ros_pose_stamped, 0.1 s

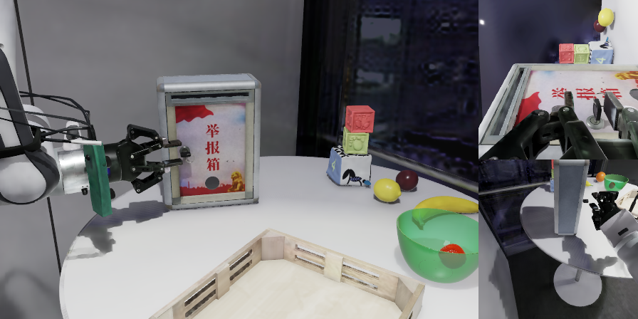R 576 265 156, 98 -17 1, 2 1 -100, 37. Camera 209 -503 473, 52 77 -37, 83 -56 0
pose: {position: {x: 0.5758, y: 0.2650, z: 0.1560}, orientation: {x: -0.448, y: 0.541, z: -0.542, w: 0.462}}
gripper: {position: 0.0366}

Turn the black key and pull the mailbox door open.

pose: {position: {x: 0.5952, y: 0.2721, z: 0.1408}, orientation: {x: -0.452, y: 0.544, z: -0.547, w: 0.448}}
